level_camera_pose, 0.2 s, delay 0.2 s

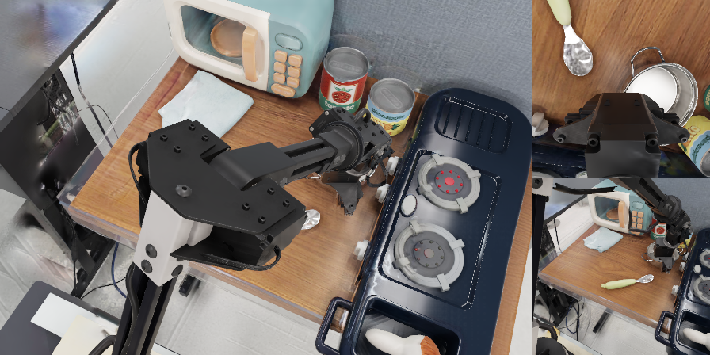R 105 589 340, -2 98 22, -1 -22 98, 35. Camera 615, 0 86 51, 100 0 0
R526647335498598522499478598035

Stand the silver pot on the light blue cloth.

R526647335498598522499478598000
